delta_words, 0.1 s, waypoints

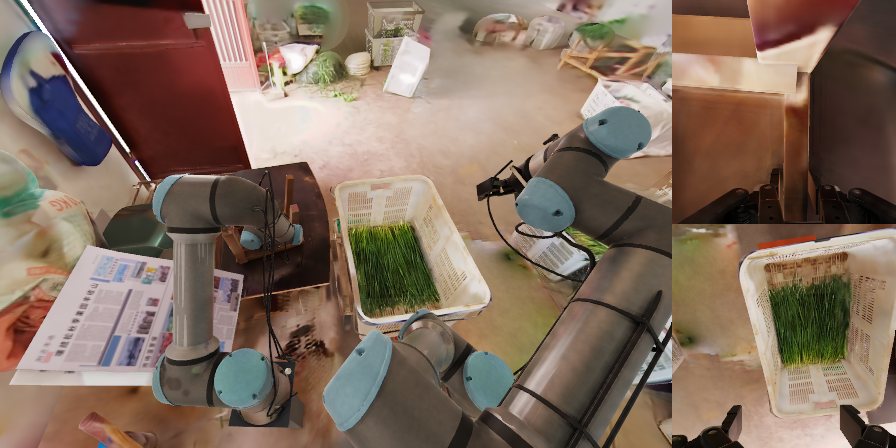R 404 485 494, 1 88 47, -100 1 1, 88. L -315 1054 750, -2 100 8, 37 8 -92, 30. Camera 1582, -1 77 64, 100 1 0

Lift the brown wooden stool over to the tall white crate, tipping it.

L down 2 tipleft 1 close 30
